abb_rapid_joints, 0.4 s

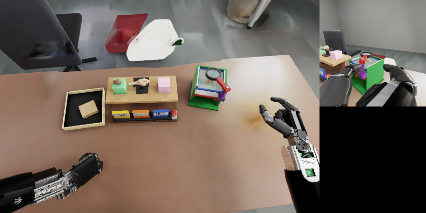R joints 3 -35 -23 -115 -36 18 -10, 343 -402 204, 91 42 0, 42 -91 0, 43, tips 15 17 150, 1 80 147, -6 34 78, -21 38 75, -39 42 75. L joints -63 82 -84 -119 -76 7 -17, 259 222 26, 56 12 -82, 20 -98 0, 22, tips -46 22 139, -33 67 135, -20 31 71, -5 35 68, 12 40 69. Camera 134 -23 667, 46 -6 -89, -12 -99 0
T_ROB_R: MoveAbsJ [3.4,-35.5,-23.2,-115.4,-36.2,17.6,-10.3], vmax, fine, tool0;
T_ROB_R: g_MoveTo 42.8;
T_ROB_R: Set_thumb [14.5,17.3,149.7];
T_ROB_R: Set_index [1.5,80.3,146.5];
T_ROB_R: Set_middle [-6.2,33.9,78.5];
T_ROB_R: Set_ring [-21.4,38.1,74.9];
T_ROB_R: Set_little [-38.7,42.2,75.1];
T_ROB_L: MoveAbsJ [-62.6,81.7,-83.6,-119.2,-76.0,6.6,-16.5], vmax, fine, tool0;
T_ROB_L: g_MoveTo 21.5;
T_ROB_L: Set_thumb [-45.6,22.4,138.5];
T_ROB_L: Set_index [-32.6,66.9,135.0];
T_ROB_L: Set_middle [-20.2,31.1,71.4];
T_ROB_L: Set_ring [-4.8,34.9,68.0];
T_ROB_L: Set_little [12.2,39.5,69.2];

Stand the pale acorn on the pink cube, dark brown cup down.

T_ROB_R: g_MoveTo 50.3;
T_ROB_R: Set_thumb [14.5,17.9,149.6];
T_ROB_R: Set_index [1.5,79.8,146.5];
T_ROB_R: Set_middle [-6.2,33.8,78.6];
T_ROB_L: MoveAbsJ [-71.5,76.4,-75.7,-119.3,-65.2,-2.2,-24.3], vmax, fine, tool0;
T_ROB_L: g_MoveTo 0.0;
T_ROB_L: Set_thumb [-45.6,22.2,138.6];
T_ROB_L: Set_middle [-20.2,31.1,71.3];
T_ROB_L: Set_little [12.1,39.6,69.1];
